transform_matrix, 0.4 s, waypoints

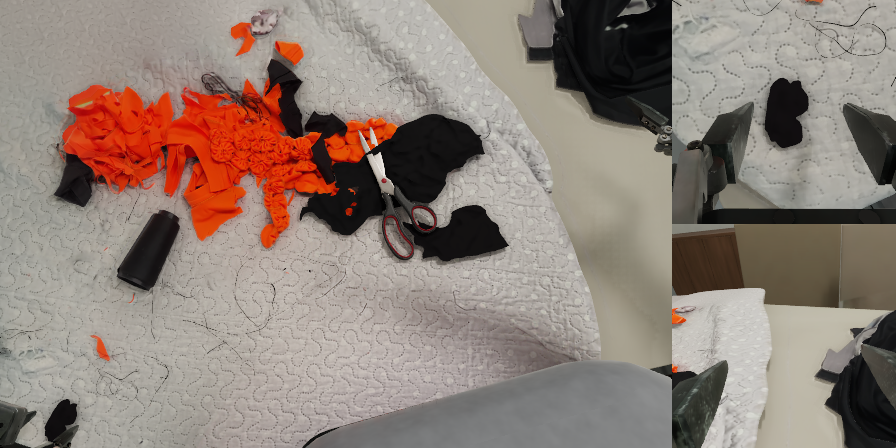R 424 -450 214, 89 36 -27, 37 -93 -1, 88. L 206 406 49, 38 -21 -90, -50 -87 0, 61. Camera 109 44 897, 31 -7 -95, -23 -97 0
right matrix: 0.253 0.370 0.894 0.424 0.090 -0.929 0.360 -0.450 0.963 -0.011 -0.268 0.214; gripper: 0.088
left matrix: 0.780 -0.501 0.375 0.206 -0.453 -0.866 -0.214 0.406 0.432 -0.003 -0.902 0.049; gripper: 0.061

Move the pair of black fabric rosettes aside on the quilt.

left matrix: 0.782 -0.500 0.373 0.207 -0.452 -0.866 -0.213 0.415 0.430 -0.003 -0.903 0.025
